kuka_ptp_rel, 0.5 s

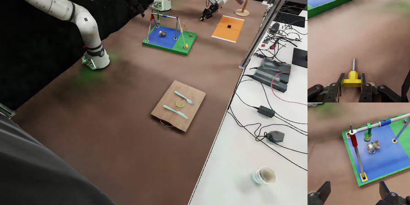R joints 62 -45 5 -171 19 152 -27, 151 -158 268, 9 46 -88, 98 -20 -1, 87. L joints 35 43 -28 -109 -11 108 148, 452 486 15, -51 -57 -64, -74 67 -1, 32. Camera 880 -1118 845, -31 47 -83, 85 52 -2

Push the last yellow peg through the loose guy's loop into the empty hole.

R: GRIP(87.4)
L: PTP_REL {A1 1.05, A2 -3.95, A3 -1.17, A4 -1.39, A5 -1.11, A6 -2.13, A7 -0.33}
L: GRIP(0.0)
